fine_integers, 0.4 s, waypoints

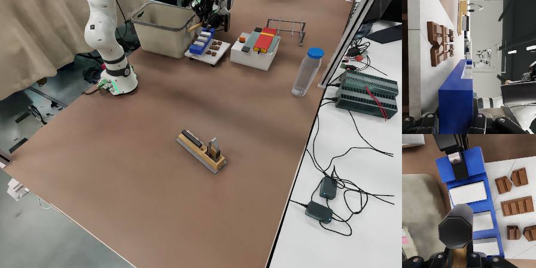R 231 -28 196, -20 -15 -97, 97 -12 -19, 19. L 225 60 98, 10 -99 -3, 1 -3 100, 33. Camera 862 -1147 851, -31 50 -81, 88 48 -3
23093,-2789,19579,-23026,-20611,3920,1874,22498,6028,9802,15969,871,775,3309

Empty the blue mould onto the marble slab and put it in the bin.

22767,-1576,18529,-22957,-20445,3822,40,22688,6102,9710,15971,878,811,49
